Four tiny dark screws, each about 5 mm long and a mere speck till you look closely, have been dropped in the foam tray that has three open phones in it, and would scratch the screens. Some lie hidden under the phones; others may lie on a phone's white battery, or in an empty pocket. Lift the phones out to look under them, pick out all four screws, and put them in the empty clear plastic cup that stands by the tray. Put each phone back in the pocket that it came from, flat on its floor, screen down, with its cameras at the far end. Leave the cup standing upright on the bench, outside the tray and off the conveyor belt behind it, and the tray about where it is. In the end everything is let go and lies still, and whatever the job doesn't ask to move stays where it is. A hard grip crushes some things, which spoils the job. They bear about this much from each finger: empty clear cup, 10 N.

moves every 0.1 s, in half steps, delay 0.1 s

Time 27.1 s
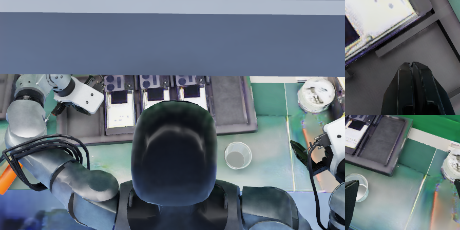C570 R568710314467560573592502539082e570706250 L449750340532593480449499414002e433689308

L544500524507492487499e507504507
L571500537508486479499e515510513
L594496547511482473499e520512518
L612492552511476467499e522512518
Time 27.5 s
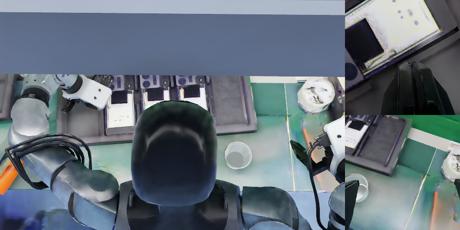C570 R568710314467560573592502539082e570706250 L457750344540590486454507412002e434690309

L627486556511472463499e528512521
L640482555508468461499e532514523
L646478552503466462499e538514524
L646474546499462464499e542514524
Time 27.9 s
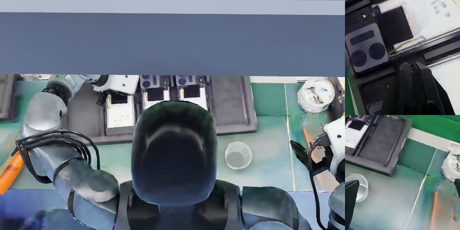C570 R568710314467560573592502539082e570706250 L479748353560580499472520406002e439692313

L645474536493460465499e544514524
L643478521489462471499e548514523
L638482505484464476499e552512521
L632488484479468484499e552510519
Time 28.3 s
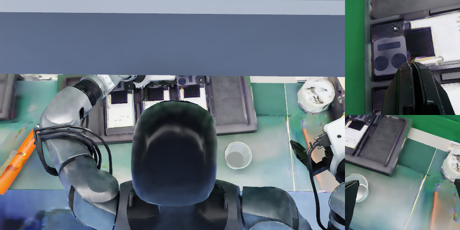C570 R568710314467560573592502539082e570706250 L505744358573567511497519402002e448695317

L620494465477472492499e555508515
L610502444476478500499e555508513
L597506427477486508499e557506509
L585510411478494516499e558506507
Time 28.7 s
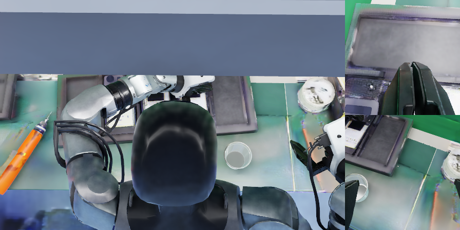C570 R568710314467560573592502539082e570706250 L526744351574566514513505401002e457697320

L565512404482500522499e556504505
L552510394486506525499e554502501
L536506395492512525499e548500500
L523504398496518526499e546500498
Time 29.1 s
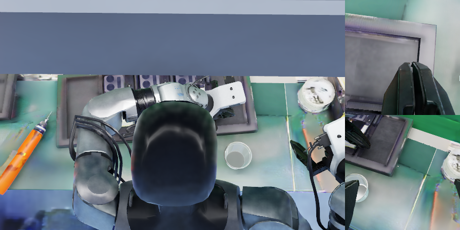C570 R568710314467560573592502539082e570706250 L537747335565576506513496401002e467698320

L513502405500520526499e543500496
L504500416502520524499e539500496
L499496428504520520499e533500495
L497494442507520515499e527500494
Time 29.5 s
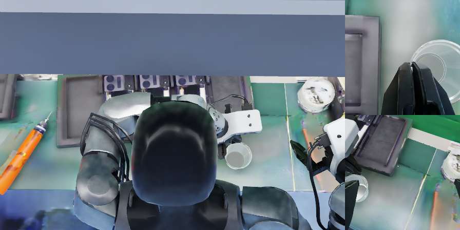C570 R568710314467560573592502539082e570706250 L539747319553585499503496400001e474698320

L498494458507516511499e520500496
L501494472505512507499e514498497
L503496484502508502499e508500499
L505496492
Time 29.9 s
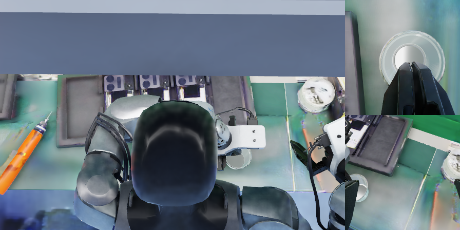C570 R568710314467560573592502539082e570706250 L538747313546589497495499400001e477697319

L507496495
L506496497
L506496497
L504496498
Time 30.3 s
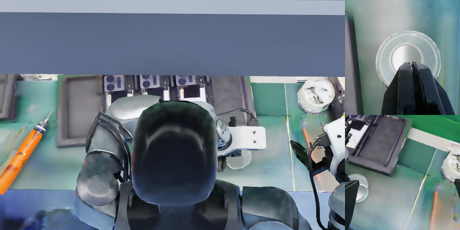C570 R568710314467560573592502539082e570706250 L538747312546589496494498400001e477697319

hold
hold
hold
hold
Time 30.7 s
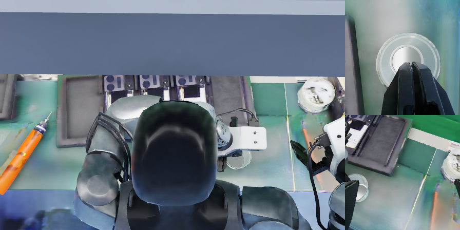C570 R568710314467560573592502539082e570706250 L539746312547588496494499400001e478697319

hold
L506508505
L511516509
L511528509
L505534507
L502536504
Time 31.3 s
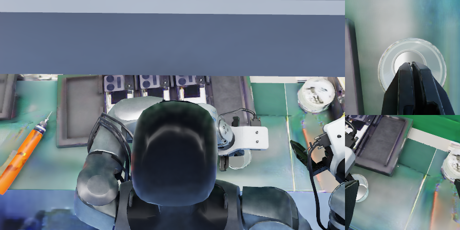C570 R568710314467560573592502539082e570706250 L540749313547588496494499400001e479698318

L502536502
L504536502
L502526502
L500514502502500500514
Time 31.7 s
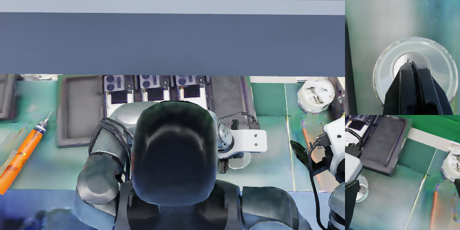C570 R568710314467560573592502539082e570706250 L541756313547588496494499400000e479701317

L500506500500500500509
L500504500500500500506
hold
hold
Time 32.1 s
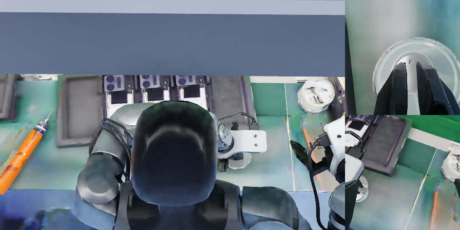C570 R568710314467560573592502539082e570706250 L541756313547588497494499400009e479701317

hold
L494468499
L488432501
L478422496498500500506
